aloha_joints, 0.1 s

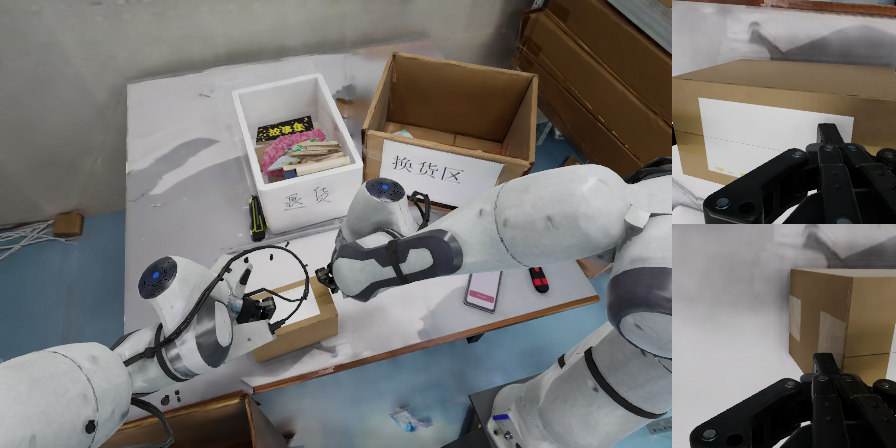R joints 26 1 16 -145 27 153 11, 360 -45 138, -2 26 -97, -8 96 26, 1. L joints -33 -16 -5 -163 -42 157 -7, 313 124 153, 5 -35 -93, -7 93 -35, 0. Camera -38 62 1032, 53 -15 -84, -27 -96 0
[-0.584, -0.276, -0.081, -2.843, -0.724, 2.736, -0.116, 0.00, 0.445, 0.017, 0.271, -2.530, 0.476, 2.666, 0.196, 0.01]

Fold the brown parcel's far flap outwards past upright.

[-0.587, -0.216, -0.085, -2.858, -0.730, 2.776, -0.103, 0.01, 0.448, 0.043, 0.273, -2.497, 0.475, 2.666, 0.210, 0.00]
